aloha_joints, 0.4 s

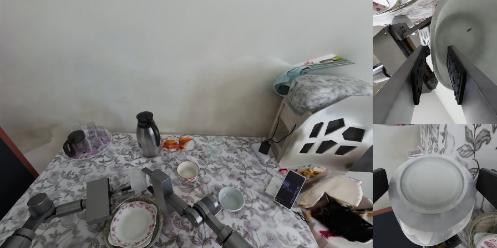R joints 125 -104 -131 -56 17 20 92, 549 177 102, 69 65 -31, -30 -13 -94, 94. L joints -93 -80 90 -80 -102 71 -73, 495 239 97, 35 -94 -2, 93 34 16, 20. Torso joints 257. Base. Camera 56 1 798, 80 0 -61, 0 -100 0
[-1.617, -1.390, 1.574, -1.391, -1.773, 1.246, -1.281, 0.22, 2.187, -1.821, -2.281, -0.978, 0.297, 0.352, 1.604, 1.00, 0.257, 0.000, 0.000, 0.000]

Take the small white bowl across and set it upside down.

[-1.606, -1.366, 1.554, -1.405, -1.790, 1.266, -1.291, 0.21, 2.265, -1.772, -2.398, -0.994, 0.345, 0.376, 1.598, 0.83, 0.257, 0.000, 0.000, 0.000]
